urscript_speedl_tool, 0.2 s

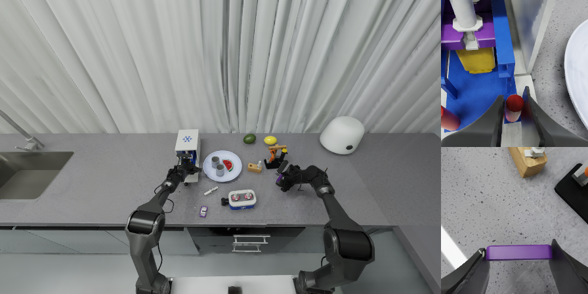R 284 738 466, -31 84 45, 62 -18 76, 49. L -175 772 579, 11 68 72, 99 0 -15, 14. Camera 822, -2 73 68, 100 2 0

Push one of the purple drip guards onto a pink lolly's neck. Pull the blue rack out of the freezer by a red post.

speedl(in_tool([0.010, -0.096, -0.066, -0.10, -0.22, -0.64]), a=5) # right
rq_move(237) # right
speedl(in_tool([-0.082, 0.022, -0.071, 0.02, 0.00, -0.01]), a=5) # left
rq_move(255) # left
